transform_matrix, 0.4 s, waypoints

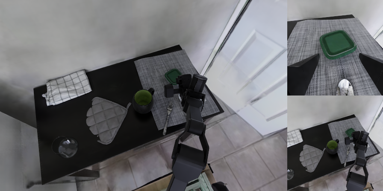R 509 -320 52, 81 -13 -58, -17 -99 0, 86. Camera 150 0 768, 44 -15 -89, -33 -94 0
matrix: 0.569 -0.165 0.805 0.509 -0.097 -0.986 -0.133 -0.320 0.816 -0.002 -0.578 0.052; gripper: 0.086

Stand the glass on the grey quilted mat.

matrix: 0.617 -0.295 0.730 0.508 -0.217 -0.955 -0.203 -0.250 0.757 -0.033 -0.653 0.131
